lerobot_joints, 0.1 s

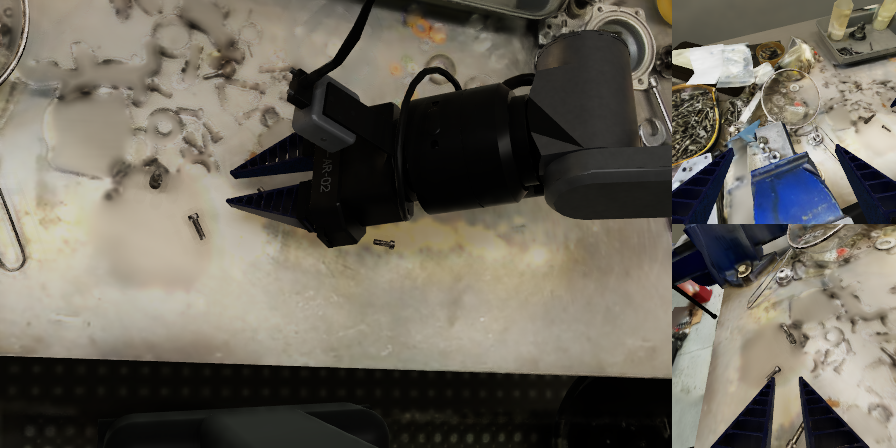R joints -82 -50 95 -114 91 -13 91, 268 102 48, -4 82 -58, 94 -17 -30, 25. L joints 65 49 69 -130 125 52 137, 242 422 228, 76 -30 -58, -38 -93 -2, 103. Camera 156 199 716, 11 -26 -96, -3 -97 26
{"right_j1.pos": -82.1, "right_j2.pos": -49.7, "right_j3.pos": 95.5, "right_j4.pos": -113.7, "right_j5.pos": 90.9, "right_j6.pos": -13.0, "right_j7.pos": 90.9, "right_grip.pos": 24, "left_j1.pos": 65.5, "left_j2.pos": 49.1, "left_j3.pos": 69.1, "left_j4.pos": -129.7, "left_j5.pos": 125.0, "left_j6.pos": 52.2, "left_j7.pos": 137.4, "left_grip.pos": 100}

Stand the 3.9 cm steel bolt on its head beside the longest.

{"right_j1.pos": -84.8, "right_j2.pos": -49.4, "right_j3.pos": 95.6, "right_j4.pos": -113.8, "right_j5.pos": 90.5, "right_j6.pos": -16.6, "right_j7.pos": 94.8, "right_grip.pos": 25, "left_j1.pos": 65.5, "left_j2.pos": 49.1, "left_j3.pos": 69.1, "left_j4.pos": -129.7, "left_j5.pos": 125.0, "left_j6.pos": 52.2, "left_j7.pos": 137.4, "left_grip.pos": 100}
